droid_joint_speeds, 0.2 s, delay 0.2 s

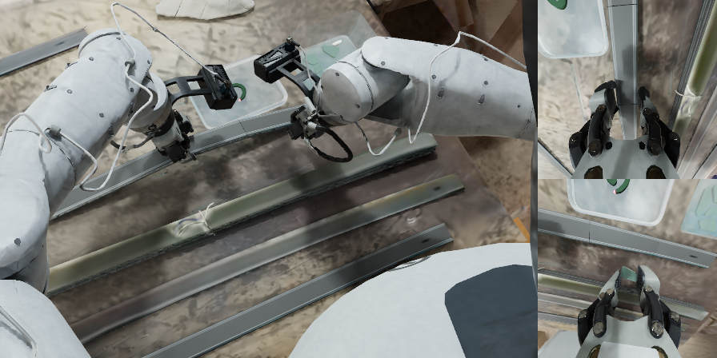R joints -23 -52 12 -94 -22 39 65, 471 -130 62, 33 10 -94, 29 -96 0, 27. L joints 5 -74 15 -53 25 -45 -35, 509 62 45, 1 -34 -94, -100 -4 0, 34. Camera 70 195 859, 37 -27 -89, -39 -91 11

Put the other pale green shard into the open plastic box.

[0.08, 0.07, 0.08, 0.26, 0.07, -0.19, 0.00, 0.84, -0.03, -0.01, 0.05, 0.00, -0.02, 0.01, 0.02, 0.80]
